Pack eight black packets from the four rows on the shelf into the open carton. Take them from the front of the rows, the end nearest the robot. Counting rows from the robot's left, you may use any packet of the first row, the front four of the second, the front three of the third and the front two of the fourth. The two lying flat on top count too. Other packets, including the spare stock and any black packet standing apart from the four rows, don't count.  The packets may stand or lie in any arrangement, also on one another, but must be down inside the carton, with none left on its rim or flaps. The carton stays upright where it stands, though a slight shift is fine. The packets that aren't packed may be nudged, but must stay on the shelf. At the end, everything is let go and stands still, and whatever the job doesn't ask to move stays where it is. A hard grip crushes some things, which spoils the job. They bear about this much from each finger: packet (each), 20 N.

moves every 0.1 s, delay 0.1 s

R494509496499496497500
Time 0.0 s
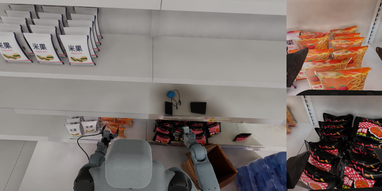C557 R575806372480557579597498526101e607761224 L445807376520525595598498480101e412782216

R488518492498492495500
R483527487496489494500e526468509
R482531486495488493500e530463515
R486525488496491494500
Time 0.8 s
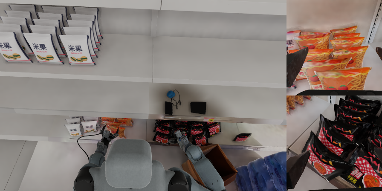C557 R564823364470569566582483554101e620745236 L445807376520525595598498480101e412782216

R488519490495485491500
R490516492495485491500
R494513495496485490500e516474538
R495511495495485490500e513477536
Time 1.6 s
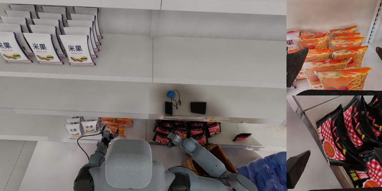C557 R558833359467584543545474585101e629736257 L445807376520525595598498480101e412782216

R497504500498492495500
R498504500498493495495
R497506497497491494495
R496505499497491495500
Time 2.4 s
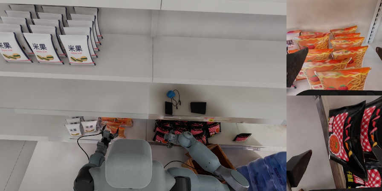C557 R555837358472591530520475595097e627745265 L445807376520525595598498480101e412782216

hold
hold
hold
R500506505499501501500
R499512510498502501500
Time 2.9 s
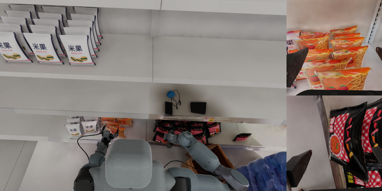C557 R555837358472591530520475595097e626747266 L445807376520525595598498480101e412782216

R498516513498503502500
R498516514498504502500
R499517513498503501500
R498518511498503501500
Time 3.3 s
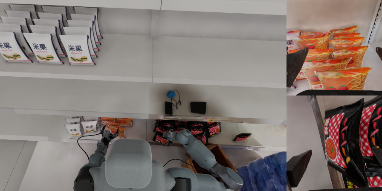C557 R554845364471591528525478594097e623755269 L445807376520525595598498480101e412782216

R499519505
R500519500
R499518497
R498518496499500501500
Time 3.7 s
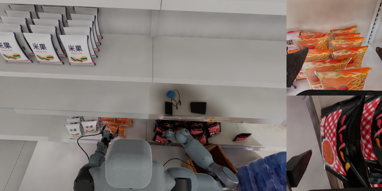C557 R554851365471592528526479594097e621759270 L445807376520525595598498480101e412782216

R497512492498500501500
R497507490497500501500
R495506490497500501500
R494508490497500501500
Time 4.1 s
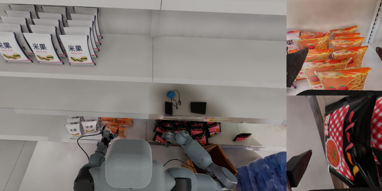C557 R553854362470592526526482595097e620761270 L445807376520525595598498480101e412782216

R494512493496500501500
R495515496495500501500
R496515500496500501500
R496513501496500501500
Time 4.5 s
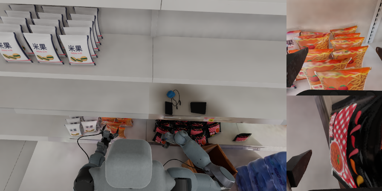C557 R551859361469593521526487596097e618763271 L445807376520525595598498480101e412782216

R497510500497500501500
R498505499499500501494
R499502498499500500494
R499501498499500500489
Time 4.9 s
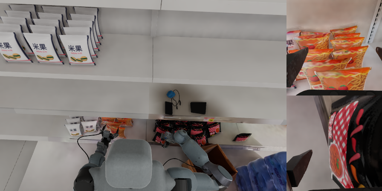C557 R551861362468593519526489596093e617765273 L445807376520525595598498480101e412782216

R498500499499500500489
R498500499500500500489
R499500500500500500489
R500499501500500500489
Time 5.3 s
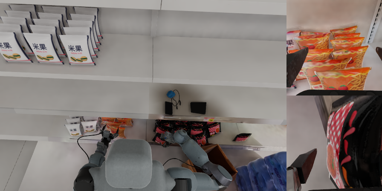C557 R550861361468593519526489596077e617766273 L445807376520525595598498480101e412782216

R500499501500500500489
R500499502500500500489
R500499502500500500489
R499499502500500500489
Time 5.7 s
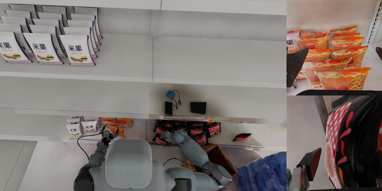C557 R550861362469593519526489596065e617766273 L445807376520525595598498480101e412782216

R499499502500500500489
R499499501500500500489
R500499501500500500489
R500497501500500500489
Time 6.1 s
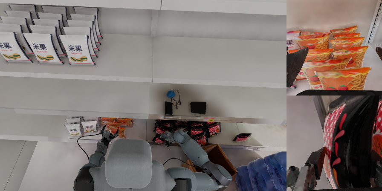C557 R550861362468593519526489596053e617766273 L445807376520525595598498480101e412782216

R500496502500500500489
R500494502500500500489
R500493503500500500489
R500494502500500500489
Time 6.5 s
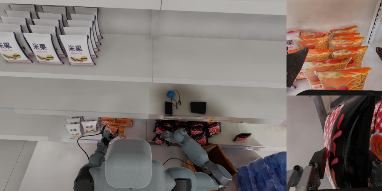C557 R550859362468593518526490596046e617765274 L445807376520525595598498480101e412782216

R500496502500500500489
R500498502500500500494
R500498502500500500494
R500499501500500500494
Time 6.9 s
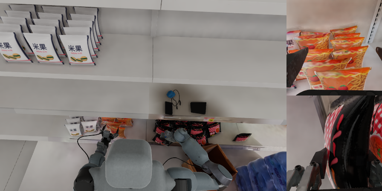C557 R550859363468593518526490596045e617765274 L445807376520525595598498480101e412782216

R500499501500500500504
hold
R501488499501500500500
R502478496502499500500
R507461496506495499500
R509450495508491498500
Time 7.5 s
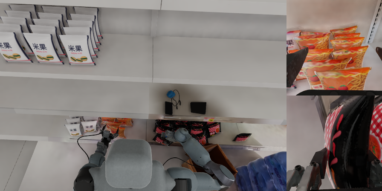C557 R552851361468593520524487596045e621758271 L445807376520525595598498480101e412782216

R514444494509489497500
R516444492509489497500
R528451490506490496500
R536457489504490494500
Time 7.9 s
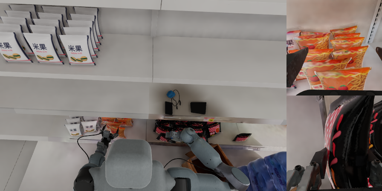C557 R560829358468591526509476597045e628737266 L445807376520525595598498480101e412782216

R539471491502492493500
R535481491500494494500
R533486491499495495500
R524490495499497496500
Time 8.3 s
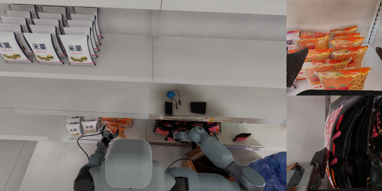C557 R574819355473593524497474597045e630714264 L445807376520525595598498480101e412782216

R524491494499497496500
R527488492499496496500
R536485493499496494500
R524490495499497496500
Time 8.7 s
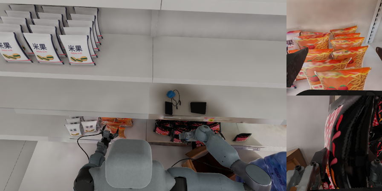C557 R586814353478595521490476597045e628699263 L445807376520525595598498480101e412782216

R524490495499497496500e493472500
R528488492499496496500e490467500
R536485493499496494500
R525490494500497496500
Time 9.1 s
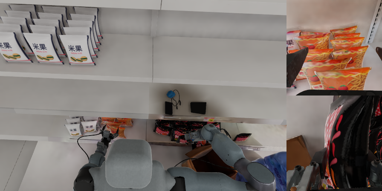C557 R595810350482597519484478596045e626689263 L445807376520525595598498480101e412782216

R524489494500497497500
R528487491499496496500
R536484491499495494500
R524490493499497496500
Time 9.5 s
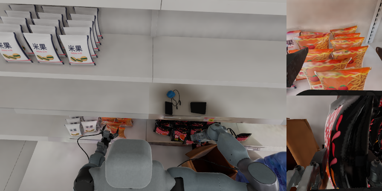C557 R606805348487597518476479595045e622681261 L445807376520525595598498480101e412782216

R522490489499497497500
R525487484499494497500
R532484482499494496500
R521490488499497498500
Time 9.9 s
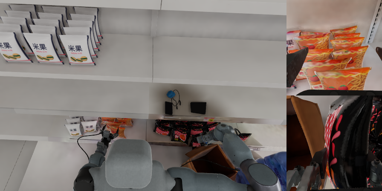C557 R616799342490598515469482593045e618674258 L445807376520525595598498480101e412782216

R518491486500497498500
R517490483500495498500
R517489482499496498500
R513492486499497499500
